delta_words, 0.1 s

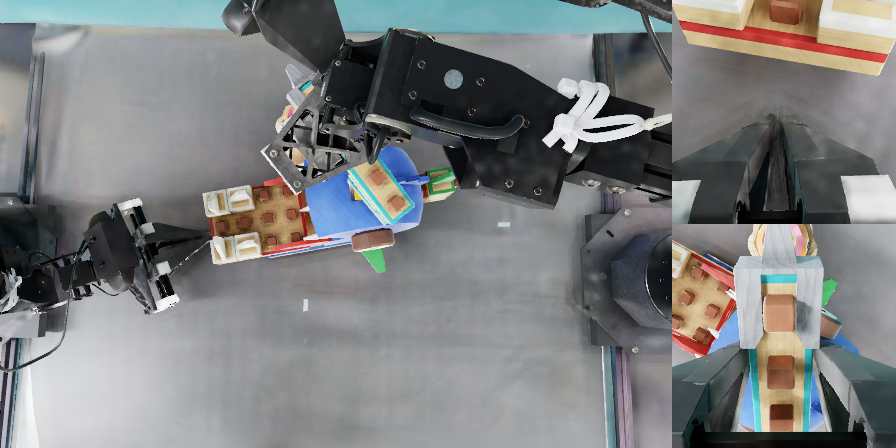R 1 460 151, -17 96 21, 78 0 63, 30. L -196 703 63, 80 50 34, 40 -1 -92, 0. Camera 721, 0 99 12, 100 0 0

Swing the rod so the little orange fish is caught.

R down 2 away 1 tipnear 2 ccw 1 tipright 2 close 30 L right 0
